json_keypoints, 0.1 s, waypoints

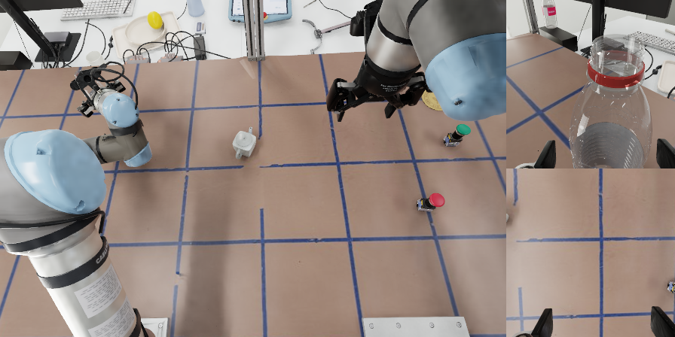R 489 -208 356, 7 -5 -100, -1 -100 5, 88. L 769 519 129, 60 64 -48, 72 -69 0, 88. Camera 179 -16 810, 41 4 -91, -1 -100 -5
{"right": {"points": [480.3, -202.3, 475.9, 488.9, -154.0, 353.9, 488.3, -261.5, 358.7]}, "left": {"points": [696.2, 442.7, 187.0, 807.6, 482.1, 129.3, 729.6, 556.2, 129.6]}}

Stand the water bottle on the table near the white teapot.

{"left": {"points": [698.2, 443.6, 187.9, 809.4, 481.9, 129.1, 731.9, 556.5, 129.5]}}
